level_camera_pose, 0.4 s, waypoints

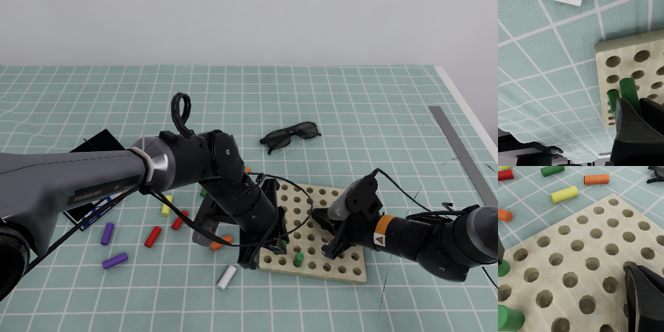R 140 529 309, -61 55 57, 69 1 73, 0. L 58 490 234, 48 87 -10, 29 -5 96, 12. Camera 554, 1 78 63, 100 -2 0
R535632327439555557569501573000 L514623308548587490529495596012

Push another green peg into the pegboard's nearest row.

R535633327440557556569501573000 L515623307548587488531496595000
